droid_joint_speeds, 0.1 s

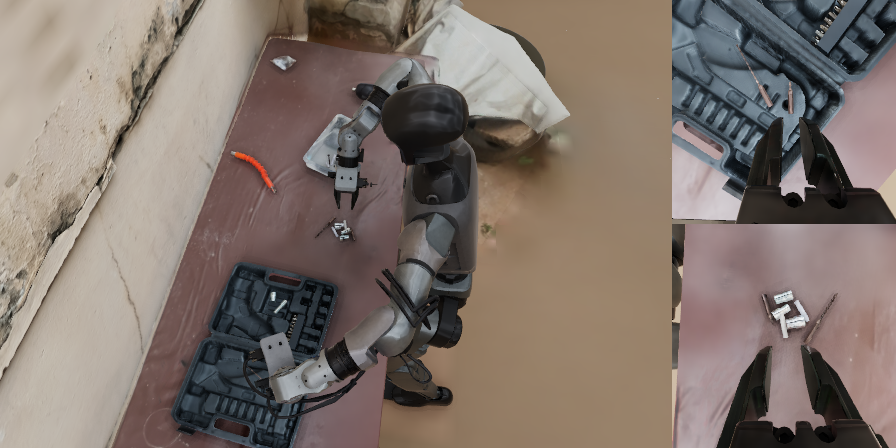R joints -63 -77 74 -27 34 23 39, 190 -102 52, -5 49 -87, 100 8 -1, 26. L joints -57 95 -78 36 -47 -10 -65, 228 364 71, 18 -30 -94, -86 -51 0, 14. Camera 73 674 1119, 10 -55 -83, -98 -19 1

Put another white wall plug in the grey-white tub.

[0.00, 0.01, 0.00, 0.00, 0.00, 0.00, 0.00, 0.67, 0.01, 0.02, 0.01, -0.02, 0.00, 0.00, 0.00, 0.84]
